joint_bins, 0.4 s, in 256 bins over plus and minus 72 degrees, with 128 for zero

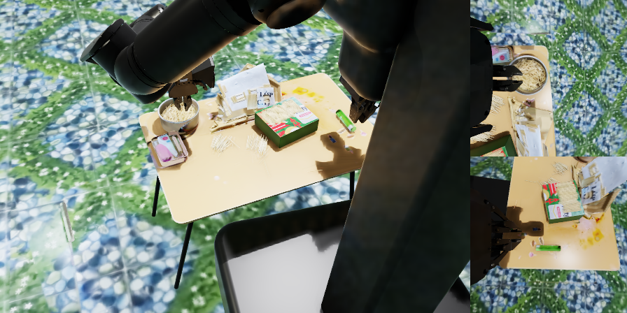R joints 13 -30 17 -110 -98 64 -63, 248 -159 95, 9 18 -98, 2 -98 -17, 14. L joints -31 37 -47 -75 84 57 36, 473 249 84, 29 -2 -96, -9 -100 0, 11. Camera -457 447 835, 66 -25 -71, -36 -93 0

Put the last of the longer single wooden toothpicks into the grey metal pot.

128 128 128 128 128 128 128 32 144 126 132 109 150 131 160 29
